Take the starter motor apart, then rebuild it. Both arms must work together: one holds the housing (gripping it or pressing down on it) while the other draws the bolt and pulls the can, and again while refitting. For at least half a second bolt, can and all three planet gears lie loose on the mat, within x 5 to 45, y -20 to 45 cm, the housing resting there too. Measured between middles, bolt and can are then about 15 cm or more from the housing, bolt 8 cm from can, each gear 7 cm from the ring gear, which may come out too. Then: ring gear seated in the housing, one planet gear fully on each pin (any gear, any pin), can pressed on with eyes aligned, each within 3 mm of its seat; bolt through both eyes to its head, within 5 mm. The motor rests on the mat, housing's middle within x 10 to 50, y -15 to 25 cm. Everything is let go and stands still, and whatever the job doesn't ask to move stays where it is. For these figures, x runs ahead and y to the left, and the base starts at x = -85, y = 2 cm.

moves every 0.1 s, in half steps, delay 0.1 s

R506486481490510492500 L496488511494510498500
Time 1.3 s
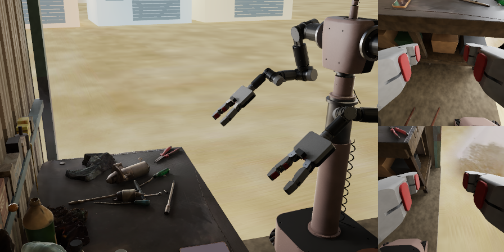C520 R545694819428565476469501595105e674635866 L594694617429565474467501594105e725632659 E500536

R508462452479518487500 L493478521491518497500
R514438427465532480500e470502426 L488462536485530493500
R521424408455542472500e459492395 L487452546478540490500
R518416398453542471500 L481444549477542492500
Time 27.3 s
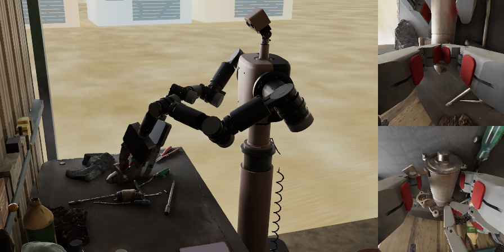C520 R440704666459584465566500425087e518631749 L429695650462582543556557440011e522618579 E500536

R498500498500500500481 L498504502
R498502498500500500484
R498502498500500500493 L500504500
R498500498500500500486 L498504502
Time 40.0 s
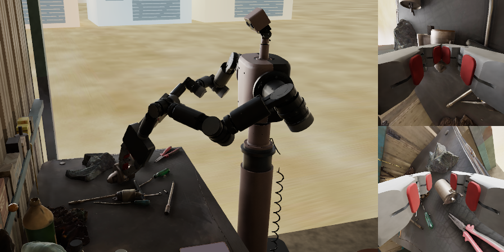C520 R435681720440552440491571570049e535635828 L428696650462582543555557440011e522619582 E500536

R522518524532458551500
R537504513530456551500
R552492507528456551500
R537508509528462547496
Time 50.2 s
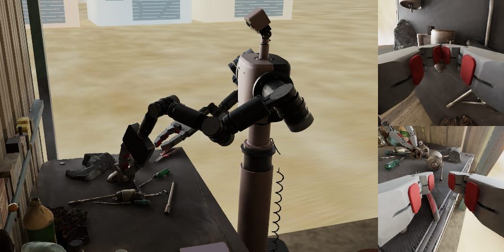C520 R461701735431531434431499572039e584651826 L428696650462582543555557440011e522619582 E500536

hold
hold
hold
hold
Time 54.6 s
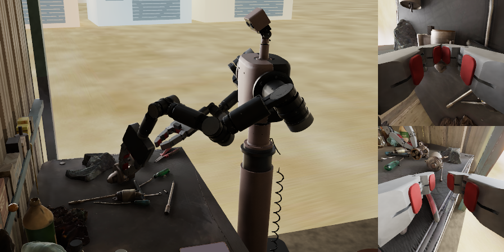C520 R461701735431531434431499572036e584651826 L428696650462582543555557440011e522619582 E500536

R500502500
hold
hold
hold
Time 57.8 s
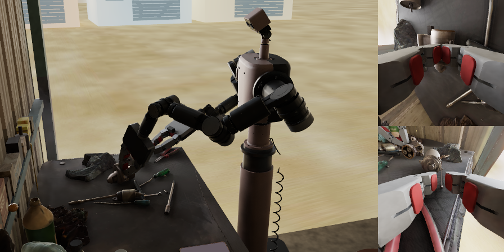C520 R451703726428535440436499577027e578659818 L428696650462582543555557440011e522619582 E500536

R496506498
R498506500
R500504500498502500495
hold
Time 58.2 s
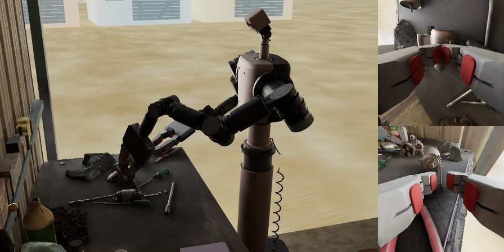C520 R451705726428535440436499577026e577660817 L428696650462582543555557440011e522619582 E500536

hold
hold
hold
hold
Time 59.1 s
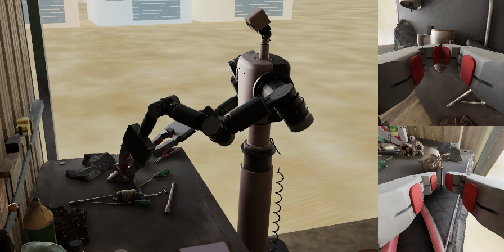C520 R451705726428535440436500577026e578660816 L428696650462582543555557440011e522619582 E500536

R500502500500500500491
hold
hold
hold
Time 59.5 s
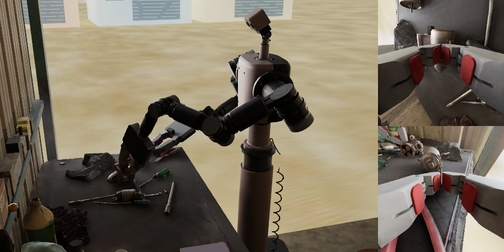C520 R451705726428535440436500577013e578660816 L428696650462582543555557440011e522619582 E500536

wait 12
R500500500500500500512
R500500500500500500512
hold
hold
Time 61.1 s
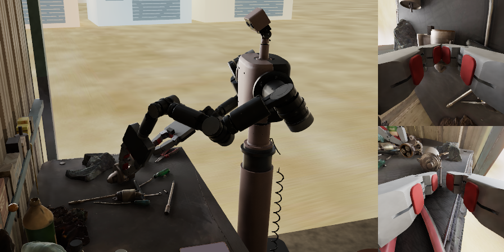C520 R451705726428535440436500577026e578660816 L428696650462582543555557440011e522619582 E500536

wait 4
R498502500
R496502498
R496502498
R496502498
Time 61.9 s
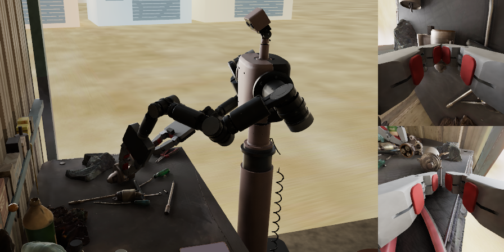C520 R451705726428535440436500577024e578660816 L428696650462582543555557440011e522619582 E500536

R496500498
R496500498
hold
hold
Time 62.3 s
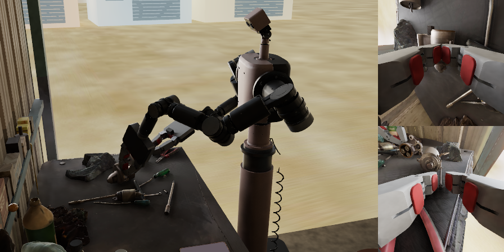C520 R450705726428535440436499577024e577661815 L428696650462582543555557440011e522619582 E500536

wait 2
R502502498
R502504498
R500502500500500500491
R500500500500500500491
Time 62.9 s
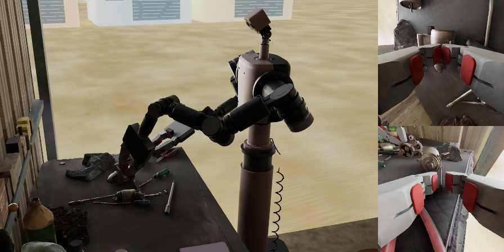C520 R450705725428535440436500577020e578661815 L428696650462582543555557440011e522619582 E500536

hold
hold
hold
hold
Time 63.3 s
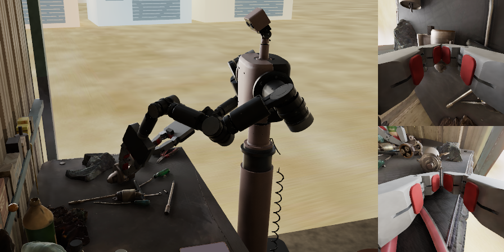C520 R450705725428535440436500577014e577661815 L428696650462582543555557440011e522619582 E500536

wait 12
R502498502504500496500
R504494502509500491500
R504490500509498491500
R504490502507498491500
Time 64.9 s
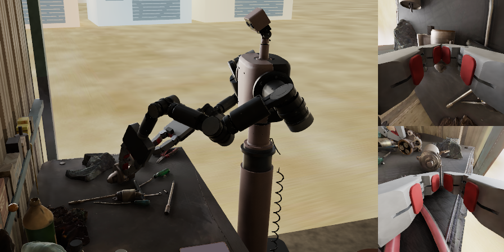C520 R450705726429541442436499577014e574659819 L428696650462582543555557440011e522619582 E500536

R506492505507500493500
R510492505507500493500
R513494509505500492500e473472534
R515494511505498494500e479470534
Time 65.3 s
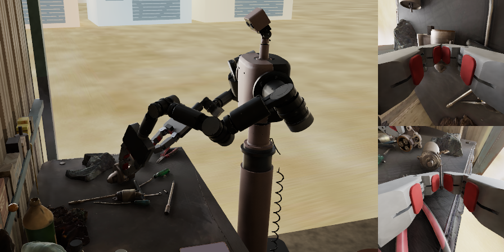C520 R452704727432548444436500577014e568654824 L428696650462582543555557440011e522619582 E500536

R519498516506498497500
R519494516506500497500
R521496516e496474524
R521498514500500498500e502474524
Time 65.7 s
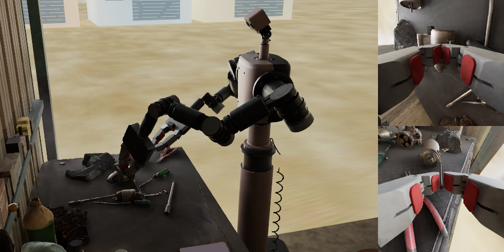C520 R455702730434552446436499577014e566649830 L428696650462582543555557440011e522619582 E500536

R521502518
R521500518502500498500
R513500511
R504502502
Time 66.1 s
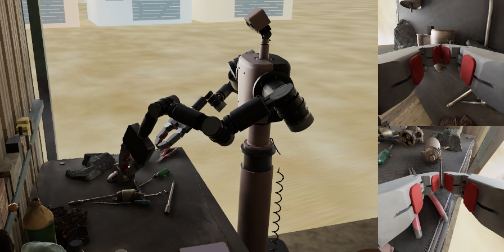C520 R460702733435553446436499577014e567644834 L428696650462582543555557440011e522619582 E500536

hold
hold
R510500503500488498500
R518500504500478498500
R518500504502476500500
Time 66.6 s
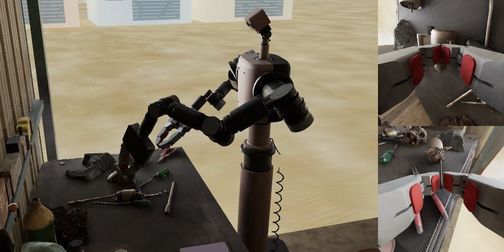C520 R461701733437553443433500574014e566641836 L428696650462582543555557440011e522619582 E500536

R522500498502474500500
R523498490502472500500 L502494496
R522496482502470500500 L507486493
R522494474502470502500 L513480493500500500505
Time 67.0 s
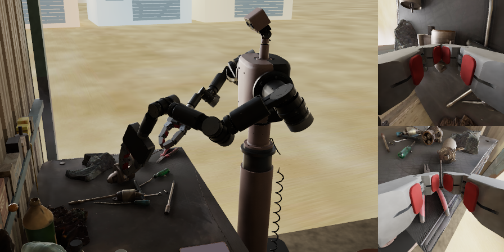C520 R466700731450553432419500559014e558627843 L429695650462582543555557440011e522619581 E500536

R525494470502470502500 L519478494500502500505
R525494460500476500500 L526486506502502502516
R524492456500482502500 L529494516502500502517
R528494448500482502500 L533500519502502502520
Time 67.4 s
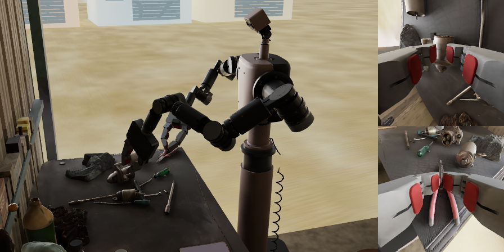C520 R473699723467554422408499539014e545617842 L434691651462581544555558440029e523623576 E500536

R531496444500484500500 L533498519502502502515
R531494442500484500500 L531500519502500502519
R531494442500482500500 L530498521504502502515
R527496446500482502500e476528476 L525506518502502502514
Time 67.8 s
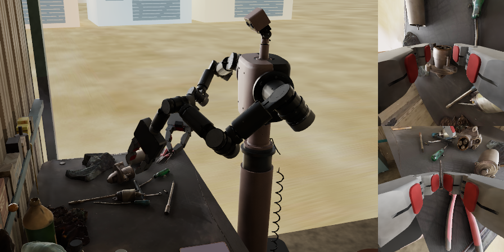C520 R479699713476554419404500529014e538618839 L439690655461580545554560441057e526628574 E500536

R524500448500482504500 L515510517502500502510e513528513
R523504448500492502500 L504518518e508522521
R521508446502502500500 L494522518
R525510446 L489526515
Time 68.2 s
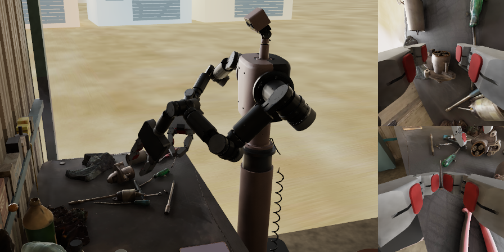C520 R485700700484554418402500519014e533624833 L443693658460579547552562441072e528633575 E500536

R521510448502502502500 L488526517
R516508459 L488528517
R511508469502500502500 L489528515
R506512482 L493516507
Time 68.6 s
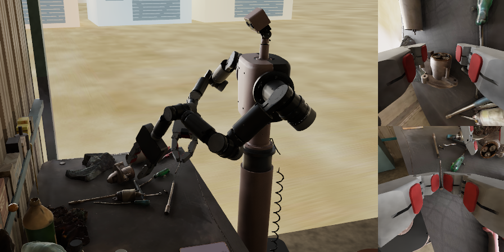C520 R490701690482555418402499521014e530630828 L440698661460579547552562441072e528634579 E500536

R501512492 L498502502e501504514
R500514498e517530493 Le503506512
R502514498e523536494
R500508498500500500513
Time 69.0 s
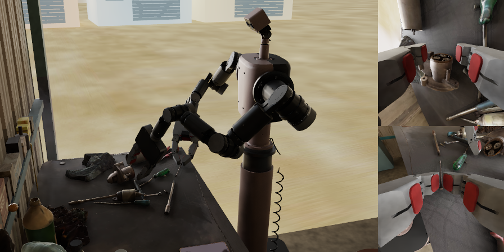C520 R490704688482555419402499521014e531634826 L439700662460579547552562441072e528634581 E500536

R500502500500500500513
hold
hold
hold
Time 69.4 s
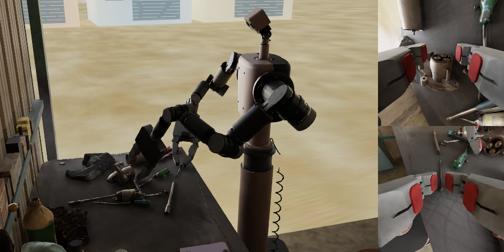C520 R490705688482555419402499521024e532636825 L439700662460579547552562441072e528635581 E500536

hold
hold
hold
hold
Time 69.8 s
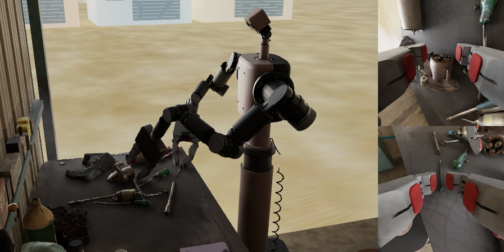C520 R490705688482555419402499521027e532636825 L439700662460579547552562441072e528635581 E500536

hold
R500488502
R502476504
R501460508500500500505
